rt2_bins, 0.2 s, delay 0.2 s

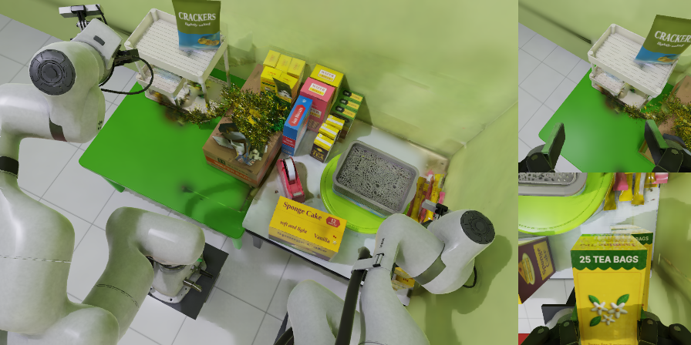R 267 -378 240, 3 2 -100, 1 -100 -2, 55. L 317 509 543, 58 40 -71, 57 -82 1, 91. Camera -68 -78 1239, 35 17 -92, 43 -90 0

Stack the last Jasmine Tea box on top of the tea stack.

0 127 126 120 127 129 128 102 128 128 128 128 128 128 0
